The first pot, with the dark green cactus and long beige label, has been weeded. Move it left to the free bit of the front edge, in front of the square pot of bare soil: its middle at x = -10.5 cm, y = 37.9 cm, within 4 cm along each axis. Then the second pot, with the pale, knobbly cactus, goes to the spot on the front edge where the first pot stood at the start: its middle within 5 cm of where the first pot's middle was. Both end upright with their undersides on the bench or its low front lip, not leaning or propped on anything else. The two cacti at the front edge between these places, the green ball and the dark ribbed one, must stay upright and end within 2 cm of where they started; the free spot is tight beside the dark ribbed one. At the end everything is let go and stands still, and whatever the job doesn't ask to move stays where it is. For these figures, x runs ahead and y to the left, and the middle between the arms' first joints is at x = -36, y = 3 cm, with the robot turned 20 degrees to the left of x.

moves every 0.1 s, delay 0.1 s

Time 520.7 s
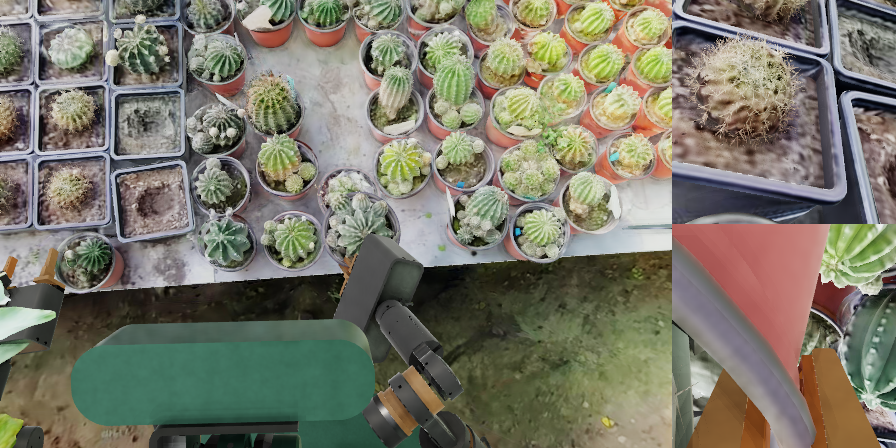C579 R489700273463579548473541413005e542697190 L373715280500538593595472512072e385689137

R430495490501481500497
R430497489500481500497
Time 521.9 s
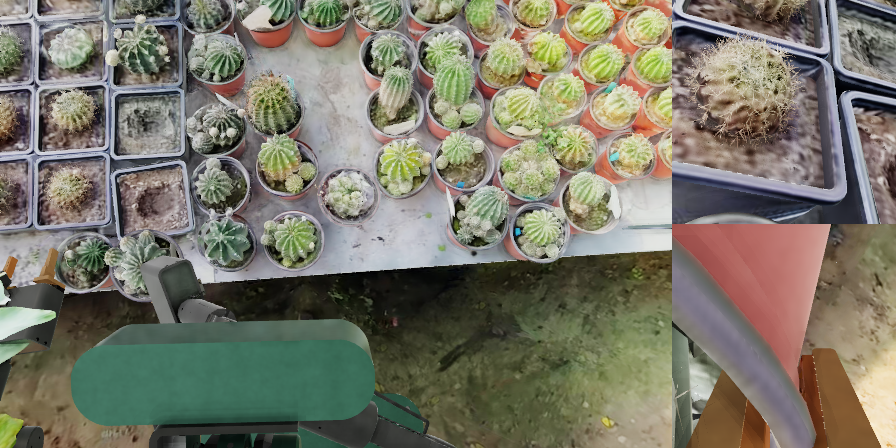C579 R419725264441578520526542413005e522684205 L373715280500538593595472512072e385689137

R495537503e496498498
R496524501
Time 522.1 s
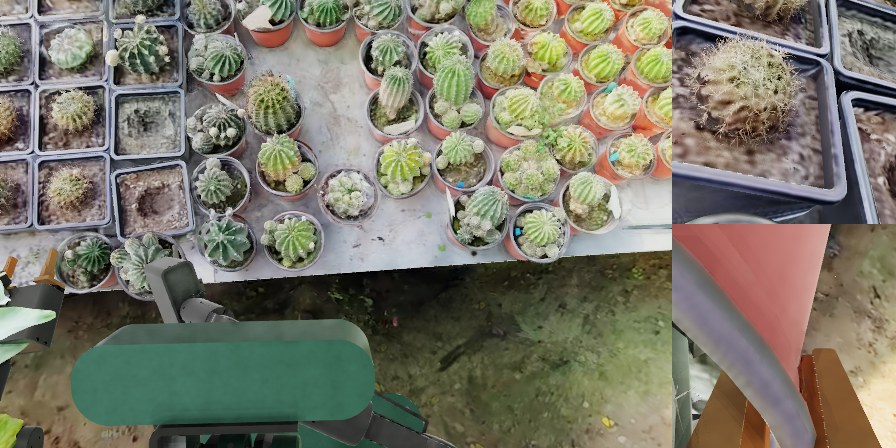C579 R417733265441579520526542413005e522684205 L373715280500538593595472512072e385689137

R498515501
R499506501
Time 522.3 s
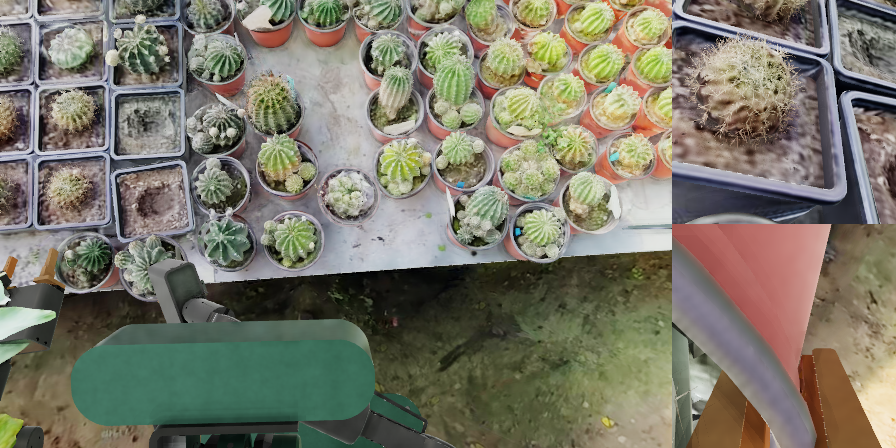C579 R417737265442579520526542413005e522684205 L373715280500538593595472512072e385689137

hold
hold
